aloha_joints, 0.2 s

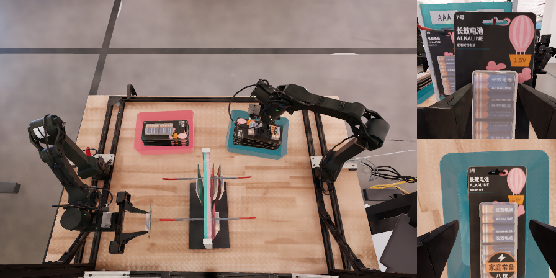R joints -33 88 68 -55 -5 -21, 164 -182 135, 6 28 -96, 98 -20 0, 79. L joints -67 80 27 52 -69 0, -218 200 227, 2 -100 1, -100 -2 -3, 50. Camera -312 -7 1026, 42 2 -91, 1 -100 -1
[-1.171, 1.401, 0.471, 0.907, -1.196, 0.001, 0.63, -0.571, 1.542, 1.183, -0.951, -0.096, -0.365, 0.99]

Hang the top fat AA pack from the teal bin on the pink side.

[-1.165, 1.427, 0.485, 0.940, -1.197, 0.006, 0.11, -0.584, 1.566, 1.205, -0.974, -0.090, -0.372, 1.00]
